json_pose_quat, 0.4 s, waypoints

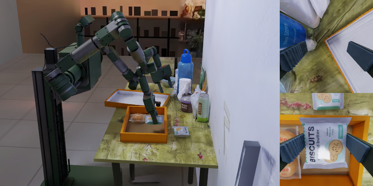R 432 -141 89, 31 1 -95, 4 -100 1, 80. L 477 389 80, 33 -4 -94, -65 -73 -20, 86. Camera 516 -1777 835, -10 93 -34, 99 10 0
{"right": {"position": [0.432, -0.141, 0.089], "rotation": [0.000, 0.987, 0.022, 0.157], "gripper": 0.080}, "left": {"position": [0.477, 0.389, 0.080], "rotation": [0.045, -0.917, 0.361, -0.162], "gripper": 0.086}}

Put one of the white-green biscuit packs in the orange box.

{"right": {"position": [0.432, -0.141, 0.082], "rotation": [0.000, 0.987, 0.021, 0.157], "gripper": 0.077}}
